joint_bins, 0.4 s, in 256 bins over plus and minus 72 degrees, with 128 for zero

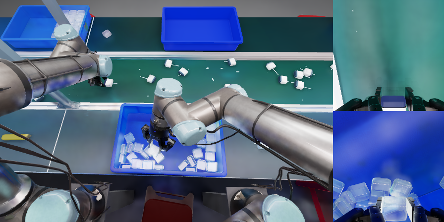R joints 119 -86 125 -116 -71 -124, 220 51 79, -36 17 -92, -49 -87 3, 44. L joints 82 -64 107 -133 -97 90, 578 348 23, -2 -12 -99, 99 -12 0, 43. Camera 74 -7 765, 41 2 -91, 2 -100 -1

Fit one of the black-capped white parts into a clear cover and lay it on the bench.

126 131 113 135 121 145 9 127 123 126 133 119 124 8
